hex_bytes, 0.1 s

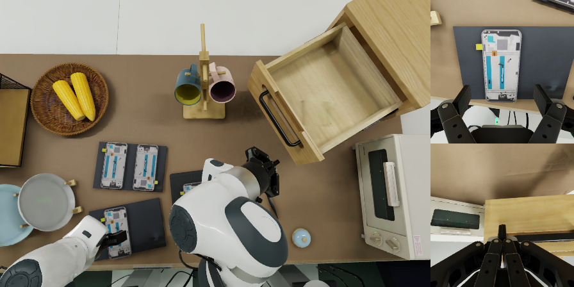R 173 604 46, 61 72 33, -44 -4 90, 0. L -307 774 -169, 0 100 0, 98 0 19, 88. Camera 873, 3 99 16, 100 -3 0

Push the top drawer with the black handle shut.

7857FE873800800800FFF800800800800800800002
